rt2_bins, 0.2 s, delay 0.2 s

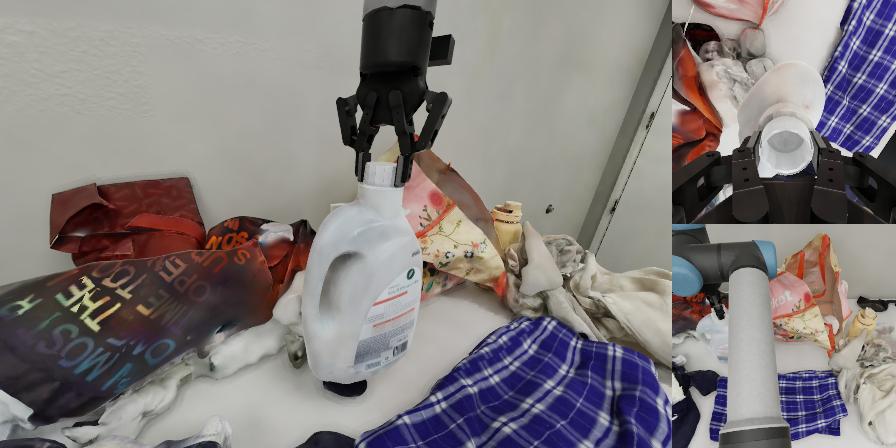R 605 185 368, 0 0 -100, -90 -43 0, 42. Camera 358 403 404, 80 -50 -32, -51 -86 5

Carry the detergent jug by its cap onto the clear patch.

0 125 99 123 128 128 128 249
